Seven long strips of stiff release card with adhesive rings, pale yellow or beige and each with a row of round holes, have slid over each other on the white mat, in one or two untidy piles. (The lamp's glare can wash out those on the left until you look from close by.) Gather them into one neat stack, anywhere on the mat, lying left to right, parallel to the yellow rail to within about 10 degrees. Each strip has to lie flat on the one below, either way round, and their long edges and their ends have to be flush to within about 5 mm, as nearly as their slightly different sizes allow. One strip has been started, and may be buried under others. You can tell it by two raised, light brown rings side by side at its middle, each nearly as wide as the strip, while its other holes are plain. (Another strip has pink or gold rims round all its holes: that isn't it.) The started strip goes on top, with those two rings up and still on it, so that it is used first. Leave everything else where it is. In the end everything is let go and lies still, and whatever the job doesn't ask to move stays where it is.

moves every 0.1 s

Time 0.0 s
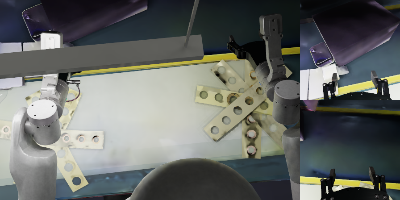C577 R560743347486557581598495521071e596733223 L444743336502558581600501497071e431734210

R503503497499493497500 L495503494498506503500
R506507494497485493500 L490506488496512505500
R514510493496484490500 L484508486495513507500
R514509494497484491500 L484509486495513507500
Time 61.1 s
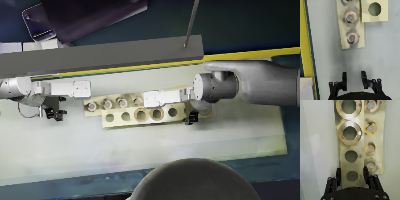C577 R520775303482598498490500600047e603674291 L436773305525597503510501401031e388675239

R477500513e475495515
R482499514502499500490
R488499510
R489498507501500500504
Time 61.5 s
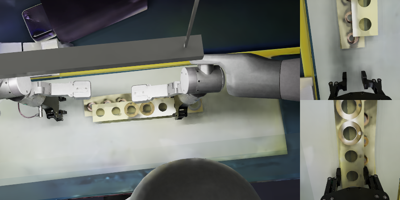C577 R514775307483599499490499600047e595673295 L436773305525597503510501401031e388675239

R489498507
R490499506500499501490
R492500504e489492505
R492500505500500500504e489491505
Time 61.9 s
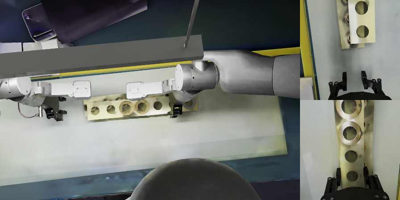C577 R510775308482598498490500600047e592672297 L436773305525597503510501401031e388675239

R493498508
R493498507501500500490
R495499505
R497498503500499500504
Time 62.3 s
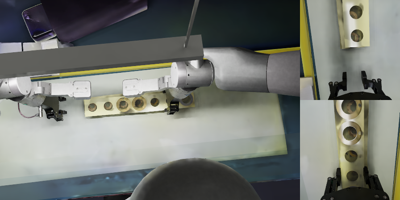C577 R509775310483598499490500600047e589671298 L436773305525597503510501401031e388675239

R498498501
R498498502
R499499502501500500490
R499499502
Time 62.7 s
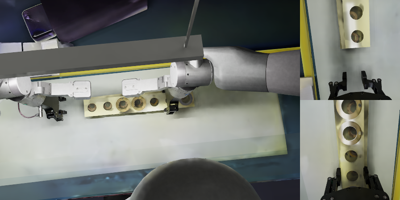C577 R508775311483598499490499600047e589671298 L436773305525597503510501401031e388675239

R499499501500500500504
hold
R499500500500500500490
hold
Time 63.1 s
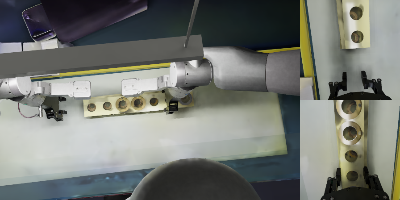C577 R508775311483598499490499599047e589671298 L436773305525597503510501401031e388675239

R500500500500500500504
hold
R500505505500500500490
R499511510
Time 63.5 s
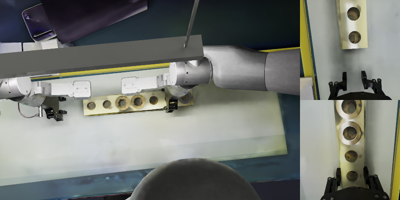C577 R508776313482598499490499600047e588671298 L436773305525597503510501401031e388675239

R499514505500500500504
R500514499
R500509498500500500490
R500504499
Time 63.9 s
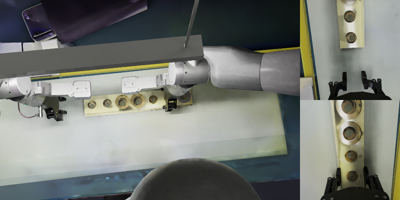C577 R507780313482598499490499600047e587673298 L436773305525597503510501401031e388675239

R500501499500500500525
R500501499499500500525
R500501499499500500518
hold
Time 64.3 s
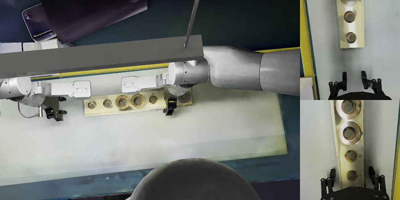C577 R507780313482598499490499600070e587673298 L436773305525597503510501401031e388676240

hold
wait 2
R503493500 L505502500500499504500
R505485500 L509504500499499508500
R520486504 L513503500499501508500
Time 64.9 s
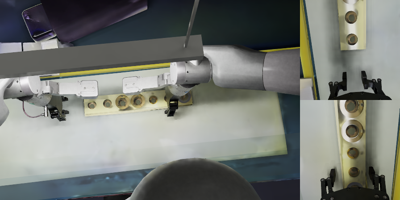C577 R509777312482598498490500599071e589671298 L438774305518598503512501401031e390676243

R531490506 L511503500499500508500
R531494506 L509503499499500507500
R531497505501500496460 L509503499500501507500
R534499505501499493460 L508504499500500508500
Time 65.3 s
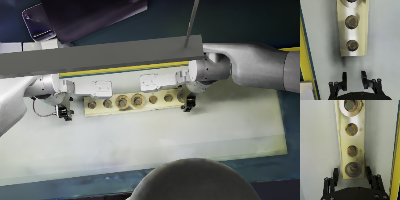C577 R522776314486599498489500599049e596667295 L441775306506600502512501401031e392677249

R528499505501500494473 L507503499499500506500
R523501505502500492492 L506506499499501503500
R522504503501499491500 L504508500500500502500
R518504503501499492500 L502509499
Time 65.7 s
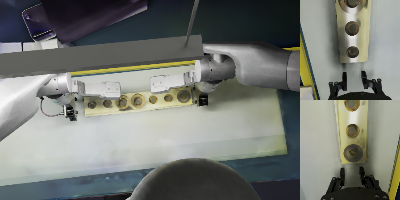C577 R532777315497600500488500599032e596665295 L444777306501600501512501401031e394678253

R510501504501500495500 L501506499
R503504503 L500506499
R502508502 L500507499
R502510501 L500507498
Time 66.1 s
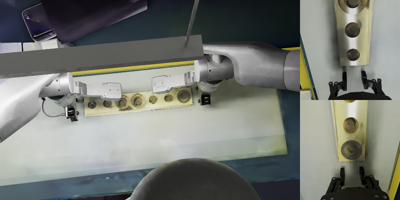C577 R533780316500600500488500599032e595665296 L444780306501600501512501401031e395680253

R501509500 L500506499
R500506501 L500505499
R500505500 L500506499
R500506501 L500507498
